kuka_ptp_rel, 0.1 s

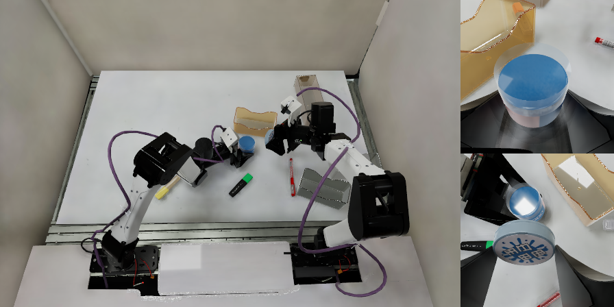R joints 4 83 49 -8 -42 -15, 348 -172 139, 50 70 -50, 71 -67 -22, 66. L joints -39 138 59 78 26 0, 389 -88 28, 44 -90 -3, -90 -44 0, 64. Camera -179 -1 951, 51 -2 -86, -3 -100 1

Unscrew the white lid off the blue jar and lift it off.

R: PTP_REL {A1 -1.04, A2 1.22, A3 -2.51, A4 8.16, A5 -3.34, A6 1.59}
R: GRIP(25.1)
L: PTP_REL {A1 0.00, A2 0.02, A3 -0.03, A4 0.29, A5 0.04, A6 0.03}
L: GRIP(23.4)
